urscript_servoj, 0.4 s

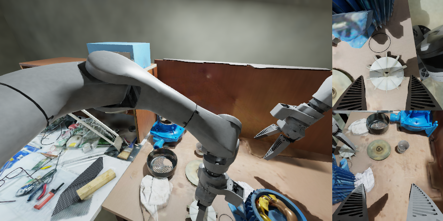R joints 85 -77 -152 -80 39 -4 71, 492 -421 203, 11 40 -91, 96 -27 0, 119. L joints -49 -8 113 -101 -64 61 -27, 307 -126 57, 0 0 -100, -86 51 0, 118. Base. Camera 45 22 651, 87 -1 -50, -1 -100 0
servoj([1.4757, -1.3462, -2.6458, -1.3999, 0.6864, -0.0645, 1.2357]) # right
rq_move(2) # right
servoj([-0.8587, -0.1437, 1.9757, -1.7650, -1.1230, 1.0680, -0.4750]) # left
rq_move(5) # left
set_base([0.000, 0.000, 0.0000])

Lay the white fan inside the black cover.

rq_move(0) # right
servoj([-0.8465, -0.1502, 1.9869, -1.7534, -1.1152, 1.0618, -0.4715]) # left
rq_move(0) # left
set_base([0.000, 0.000, -0.0007])
